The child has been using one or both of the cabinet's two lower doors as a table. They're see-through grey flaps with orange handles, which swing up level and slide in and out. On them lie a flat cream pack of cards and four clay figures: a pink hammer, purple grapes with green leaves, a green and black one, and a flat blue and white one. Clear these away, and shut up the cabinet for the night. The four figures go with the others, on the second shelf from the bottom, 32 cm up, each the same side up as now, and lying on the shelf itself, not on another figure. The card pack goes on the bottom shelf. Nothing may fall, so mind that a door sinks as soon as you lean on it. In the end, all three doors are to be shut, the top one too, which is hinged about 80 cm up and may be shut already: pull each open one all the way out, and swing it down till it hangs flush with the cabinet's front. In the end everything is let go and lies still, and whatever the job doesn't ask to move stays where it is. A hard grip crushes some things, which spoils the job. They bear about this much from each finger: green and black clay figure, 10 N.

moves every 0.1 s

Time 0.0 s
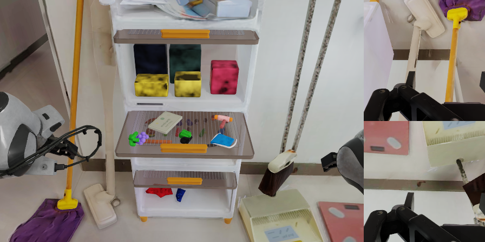C534 R619658417500589546400500500089e604612268 L404652425502586551400500504089e413612273

R492491495502497501478
R483481490503493502478
R469465481506487503480
R457451473508482505490
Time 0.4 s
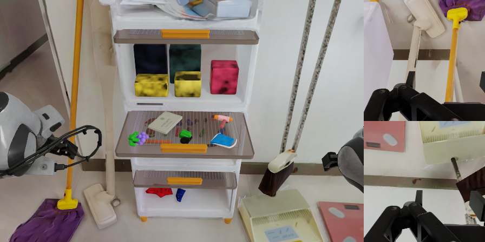C534 R616655416498588547400500497068e605613267 L404652425502586551400500504089e413612273

R449442468509479506500
R446439464510478507500
R443442466510476507500
R441445468509475506500
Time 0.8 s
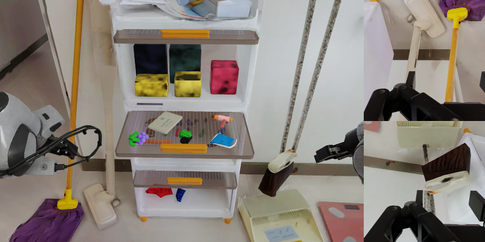C534 R601638409483583554403495477067e615624260 L404652425502586551400500504089e413612273

R444456476508477505500
R447465482506479504500
R450472487505480503500
R464481491503485501500
